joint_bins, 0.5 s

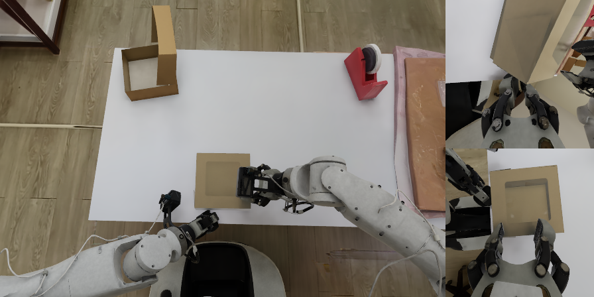R joints -30 -32 13 -109 -34 -33 33, 353 -79 89, 7 71 -70, 100 -9 1, 65. L joints 61 -45 -15 -122 -45 33 21, 269 4 33, 40 -58 -70, 40 -58 71, 0. Camera 231 -21 881, 28 0 -96, 0 -100 0

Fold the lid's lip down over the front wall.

128 128 128 128 128 128 128 140 131 130 129 122 129 129 132 0
